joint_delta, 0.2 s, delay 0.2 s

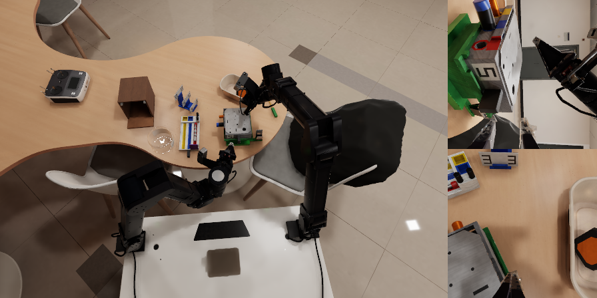R joints 12 116 97 -34 -30 -36, 493 -118 132, 38 59 -71, 84 -54 0, 0. L joints -67 111 41 62 -45 -88, 291 -55 117, 92 -36 -14, 8 -16 98, 20. Camera -139 -7 927, 47 -2 -88, -7 -100 -1

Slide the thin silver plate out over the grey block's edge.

L479580519615450489499
